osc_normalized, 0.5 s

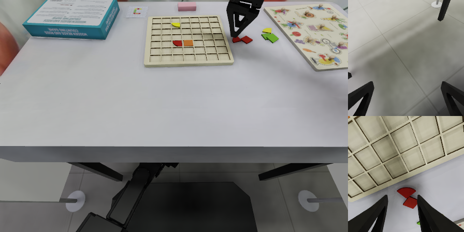R 614 -140 37, 1 0 -100, 91 -42 1, 44. L 445 44 -377, 68 -37 -63, -56 -82 -12, 99. Base. Camera 217 26 274, 49 0 -87, -1 -100 -1

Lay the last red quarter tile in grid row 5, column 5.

[-0.020, -0.012, -0.071, 0.002, 0.032, -0.001, 0.11, 0.000, 0.000, 0.000, 0.000, 0.000, 0.000, -0.98, 0.000, 0.000, 0.000]
